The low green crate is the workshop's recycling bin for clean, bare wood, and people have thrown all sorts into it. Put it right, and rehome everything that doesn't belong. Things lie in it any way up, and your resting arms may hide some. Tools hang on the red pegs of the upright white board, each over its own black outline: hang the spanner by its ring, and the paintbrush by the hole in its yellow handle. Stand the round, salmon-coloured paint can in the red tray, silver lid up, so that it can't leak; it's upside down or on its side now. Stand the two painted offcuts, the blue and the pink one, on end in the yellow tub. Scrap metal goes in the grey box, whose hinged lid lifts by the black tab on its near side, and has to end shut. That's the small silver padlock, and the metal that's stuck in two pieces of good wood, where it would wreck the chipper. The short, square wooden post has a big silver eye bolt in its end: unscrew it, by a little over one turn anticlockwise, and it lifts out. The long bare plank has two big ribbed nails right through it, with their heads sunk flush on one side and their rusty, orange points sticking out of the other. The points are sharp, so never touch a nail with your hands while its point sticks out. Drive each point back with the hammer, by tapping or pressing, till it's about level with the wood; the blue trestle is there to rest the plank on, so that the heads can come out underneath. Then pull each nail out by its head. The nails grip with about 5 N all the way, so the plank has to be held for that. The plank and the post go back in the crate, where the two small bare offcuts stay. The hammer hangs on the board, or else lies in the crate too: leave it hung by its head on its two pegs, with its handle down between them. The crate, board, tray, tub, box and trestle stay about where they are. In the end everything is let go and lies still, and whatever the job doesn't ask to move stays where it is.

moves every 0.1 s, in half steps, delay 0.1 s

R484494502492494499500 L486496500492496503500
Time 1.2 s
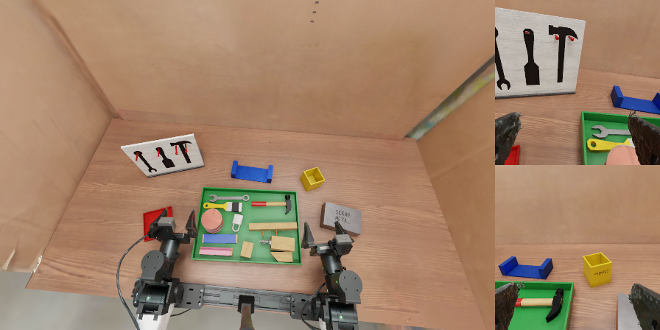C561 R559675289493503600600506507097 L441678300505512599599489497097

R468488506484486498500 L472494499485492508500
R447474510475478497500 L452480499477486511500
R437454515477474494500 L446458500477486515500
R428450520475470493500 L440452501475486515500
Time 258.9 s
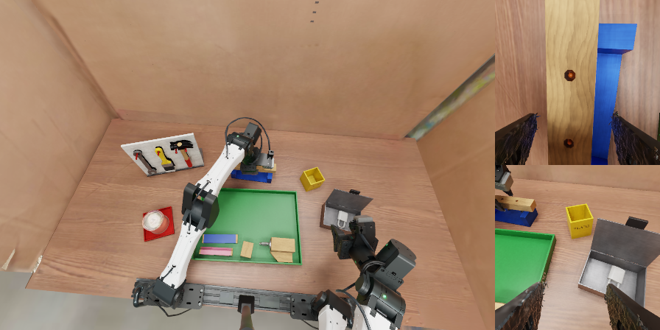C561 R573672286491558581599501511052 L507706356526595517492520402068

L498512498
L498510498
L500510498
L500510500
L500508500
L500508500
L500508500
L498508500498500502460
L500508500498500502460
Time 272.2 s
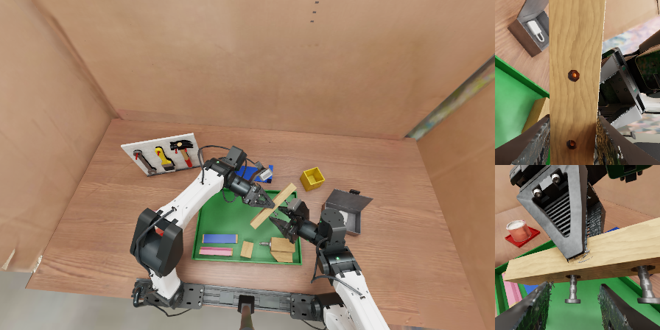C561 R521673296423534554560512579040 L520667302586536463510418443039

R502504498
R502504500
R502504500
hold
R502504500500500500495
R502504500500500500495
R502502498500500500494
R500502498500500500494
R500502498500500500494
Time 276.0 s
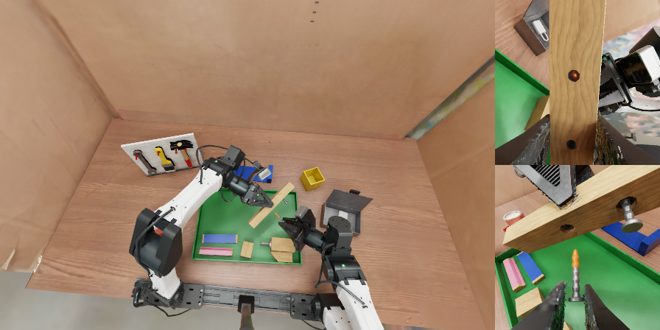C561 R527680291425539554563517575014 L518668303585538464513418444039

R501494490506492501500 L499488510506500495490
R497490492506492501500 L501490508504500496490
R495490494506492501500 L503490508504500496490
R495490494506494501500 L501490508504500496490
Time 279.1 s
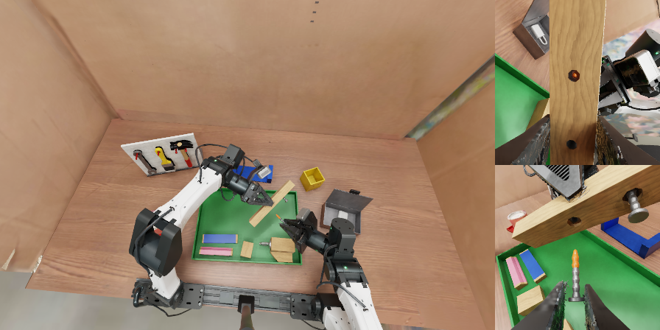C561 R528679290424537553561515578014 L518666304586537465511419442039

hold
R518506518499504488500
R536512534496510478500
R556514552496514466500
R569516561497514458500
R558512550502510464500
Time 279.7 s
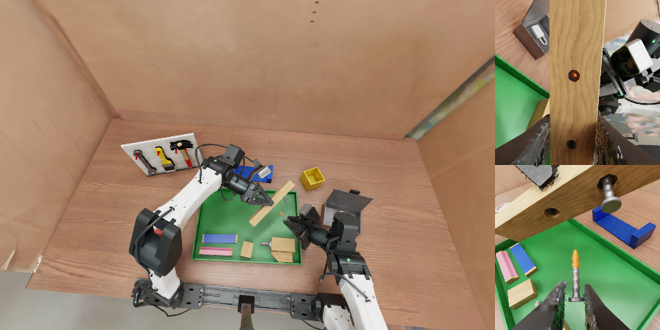C561 R533681293429546554566514574014 L518666304586537465511419442039

R563514545502508462500
R571520542495506458500
R565518539496506462500
R570520536496502460500
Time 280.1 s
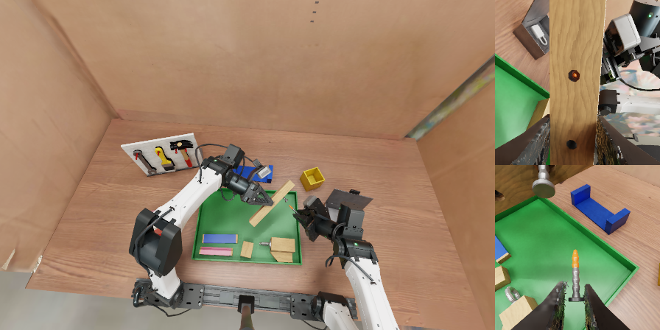C561 R542683300440559555570505571014 L518666304586537465511419442039

R578526532489500459500
R568522529492500463500
R573524524490496461500
R580526517484492462500
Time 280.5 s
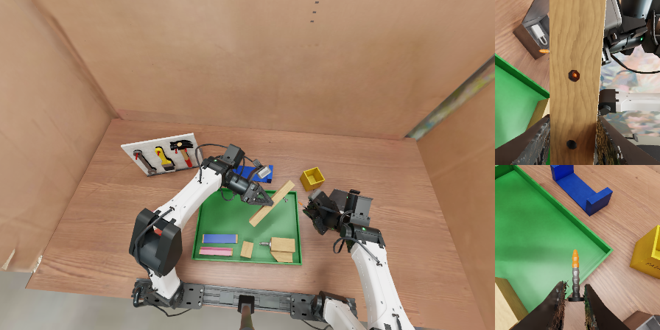C561 R552686303451571551571498571014 L518666304586537465511419442039

R572524518486494465500
R576528512486488465500
R581528503480486464500
R571526506483488470500
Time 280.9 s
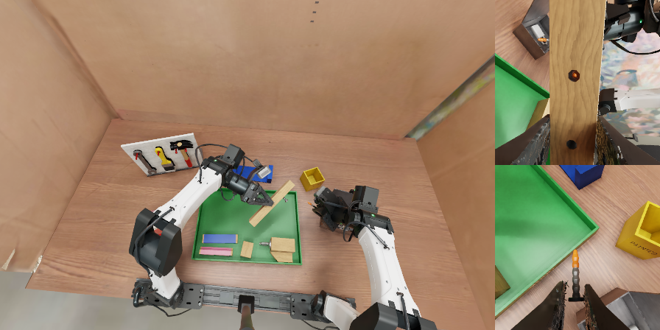C561 R563689305461582542568495574014 L518666304586537465511419442039

R572526500481482470500
R580528491475480471500
R570526494479482474500
R571530490479478474500
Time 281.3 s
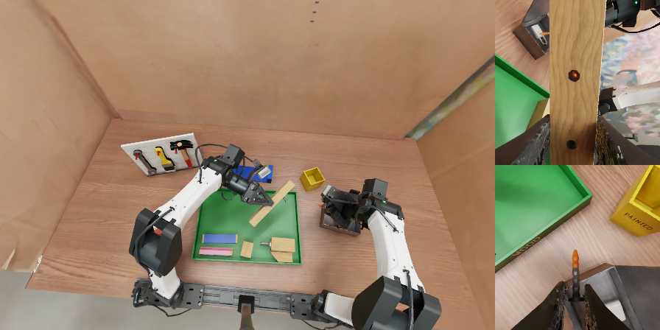C561 R574693304468590529562496579014 L518666304586537465511419442039

R574532480473476477500
R573544486477478478500
R564554493484478480500
R535566492487484487500
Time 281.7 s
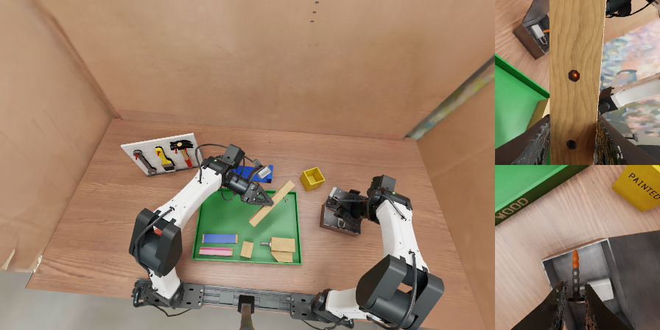C561 R584697303474595517554500584014 L518666304586537465511419442039

R521570494491488493500
R509560489491494495500
R500562478488496499500
R500560480488498499500
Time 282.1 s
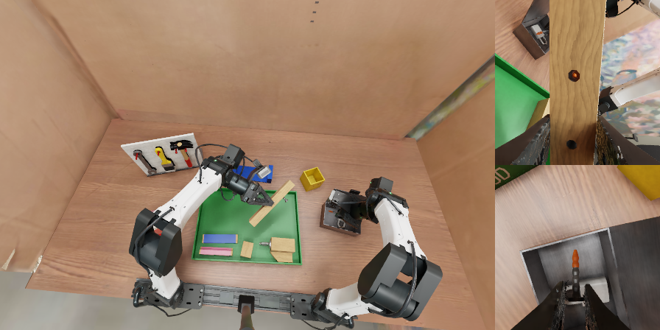C561 R588704304477596516549498587014 L518666304586537465511419442039

R498560480488500499500
R498550480488500499500
R498544478486500500500
R498542478488500501500
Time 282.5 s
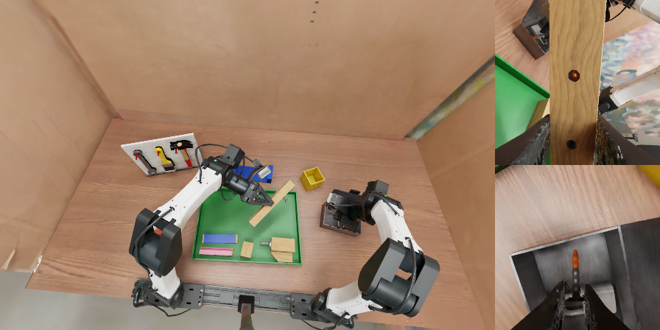C561 R588710303477596515549498587014 L518666304586537465511419442039

R496542478488500501500
R496538478488500501500
R498524484490500499500
R501512488492502499500
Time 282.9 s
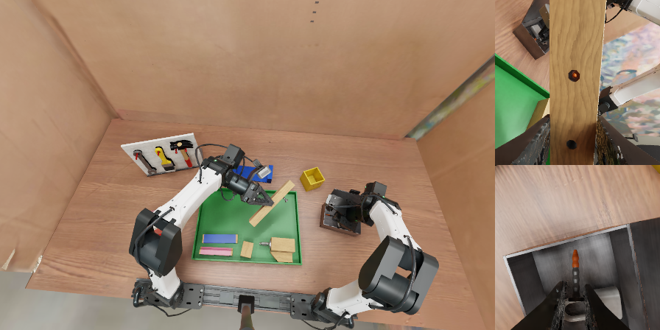C561 R587712303476596514549499587014 L518666304586537465511419442039

R501512488492502499500
R501512490492502499500
R501512490492502499500
R501512488492502499500
R501512490494502499500
R501512490494502499500
R501512488492502499500
R501512488492502499500
R501512488492502499500
R501512490492502499500
R501512490492502499500
R501512490494502499500
R501512490494502499500
R499512490494500501500
R499512490494500501500
R499512490494502501500
R499512490494502501500
R499512490494502501500
R499512490494502501500
R499512490494500501500
R499512490494500501500
R499512490494502501500
R499512490494502501500
R499512490494502501500
R499512490494502501500
R499512490494500501516
R499512490494500501516
R499512490494500499509
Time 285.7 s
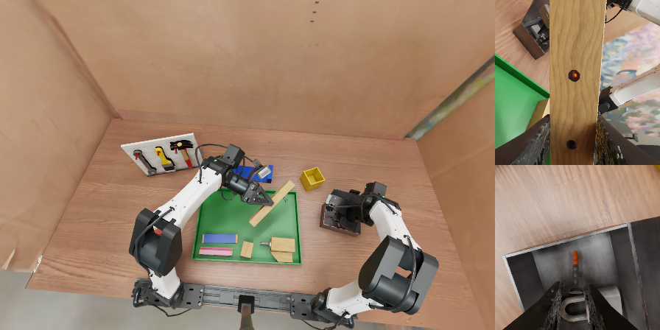C561 R587712303477596514549499587024 L518666304586537465511419442039

R499510490494502499500
R499510490494500501500
R497510490494500501500
R501486490494502499500
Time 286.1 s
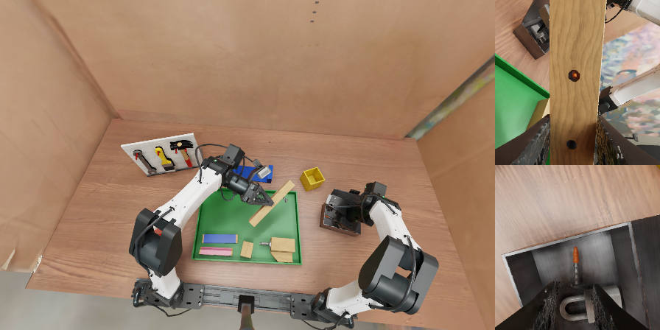C561 R588712303477596514549499587028 L518666304586537465511419442039

R507462487494502497500
R509432495
R515406512508502495500
R500396522518502498500
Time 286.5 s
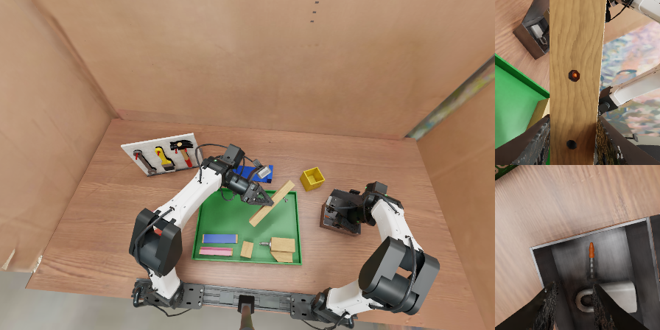C561 R587708299475596507549507587028 L518666304586537465511419442039

R485398528522504502500
R459414533532510513500
R442426541538518520500
R421430535540520532505
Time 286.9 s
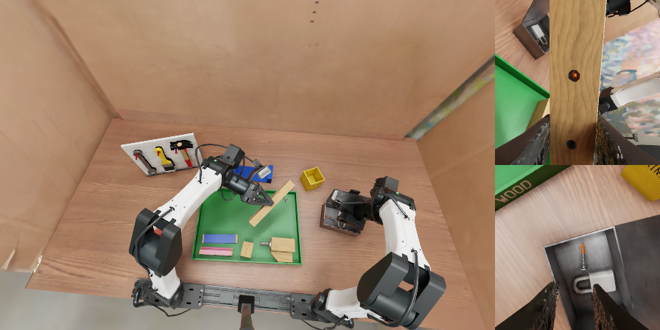C561 R586696301474595517552499585028 L518666304586537465511419442039

R402434525535518540505
R395432518532516549505
R393428512532514551500
R392424504530510555500
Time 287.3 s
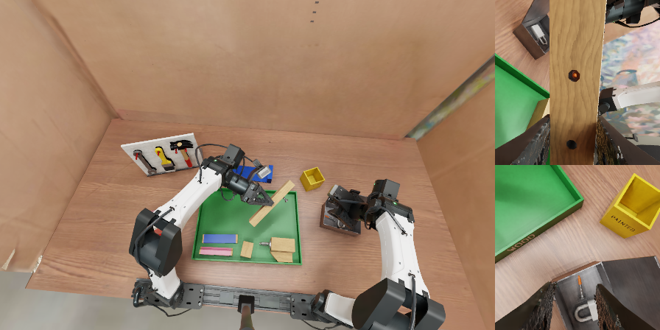C561 R575687305464585538561491579034 L518666304586537465511419442039

R389420496528506557500
R390420486525502560500
R389418476521498562500
R392420466517492563500
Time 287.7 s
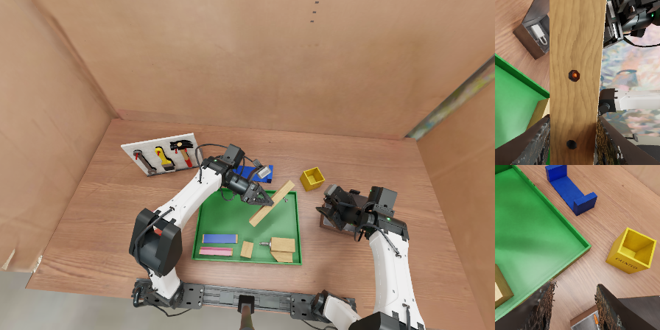C561 R561677305448567553567493574035 L518666304586537465511419442039

R393422458515486563500
R405438464510486553500
R420454471505486544500
R437468477500488534500
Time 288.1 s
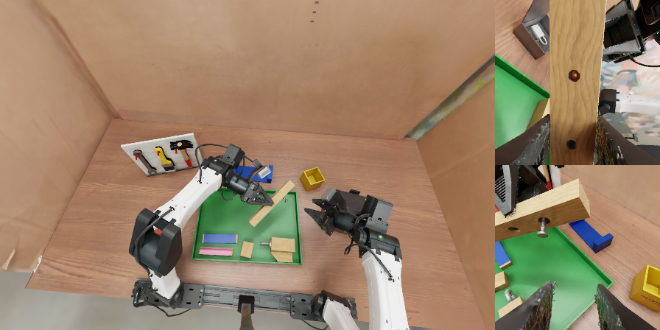C561 R548667301432546557565501576035 L518666304586537465511419442039

R447478478497490528500
R460482482496492521500
R466490488496492515500
R469496493497494510500
